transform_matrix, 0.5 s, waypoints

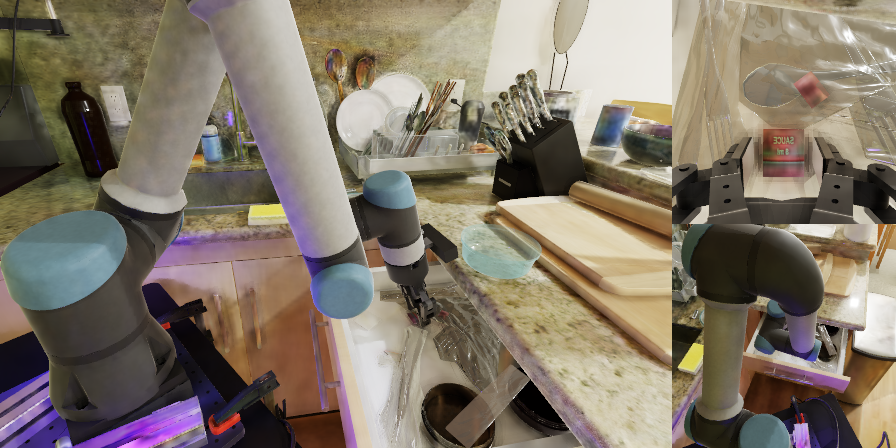R 470 -201 53, 28 -14 -95, -45 -89 0, 42. Camera -7 -453 513, 62 63 -46, 71 -70 0
matrix: 0.849 -0.451 0.276 0.470 -0.430 -0.893 -0.136 -0.201 0.308 -0.004 -0.951 0.053; gripper: 0.042

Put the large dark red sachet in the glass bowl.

matrix: 0.849 -0.451 0.276 0.470 -0.430 -0.892 -0.135 -0.201 0.307 -0.004 -0.952 0.053; gripper: 0.002
